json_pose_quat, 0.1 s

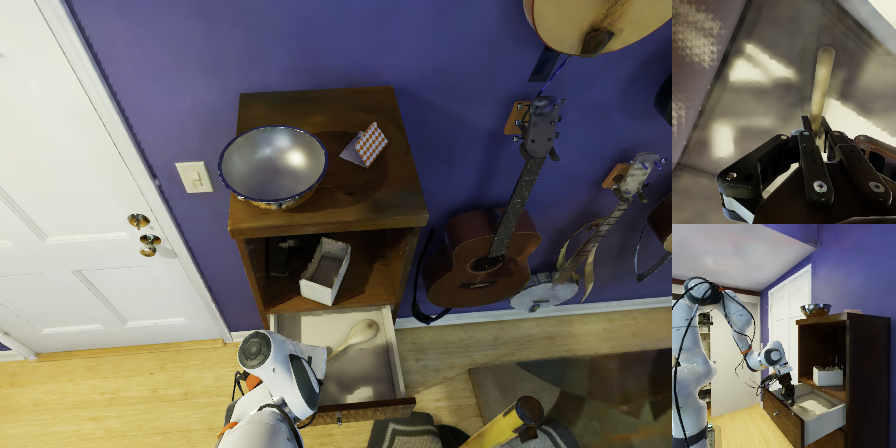R 454 -16 137, 21 -27 -94, 78 62 0, 11. Camera 94 -65 1204, 61 -2 -79, -3 -100 0
{"arm": {"position": [0.454, -0.016, 0.137], "rotation": [0.158, 0.428, 0.886, -0.077], "gripper": 0.011}}

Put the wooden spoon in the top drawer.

{"arm": {"position": [0.457, -0.015, 0.135], "rotation": [0.156, 0.429, 0.886, -0.074], "gripper": 0.000}}
